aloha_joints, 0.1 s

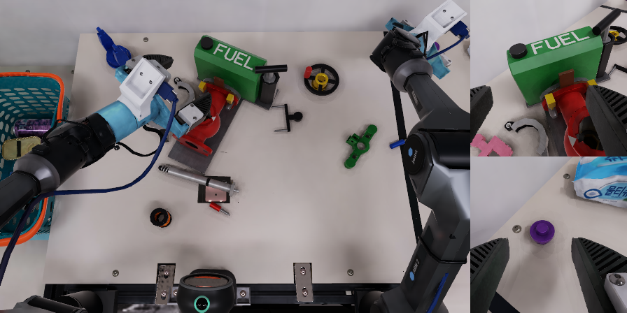R joints -2 134 -100 -66 44 96, 563 -455 53, 46 -65 -60, -81 -59 1, 59. L joints -14 97 -49 61 -27 -36, 430 86 135, 69 -57 -44, -69 -72 -13, 93. Camera 106 -15 709, 28 1 -96, 0 -100 -1
[-0.250, 1.699, -0.855, 1.066, -0.472, -0.636, 0.99, -0.043, 2.338, -1.741, -1.145, 0.776, 1.681, 0.63]

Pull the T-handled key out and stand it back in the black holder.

[-0.199, 1.677, -0.786, 1.111, -0.635, -0.603, 1.00, -0.043, 2.338, -1.741, -1.145, 0.776, 1.681, 0.62]
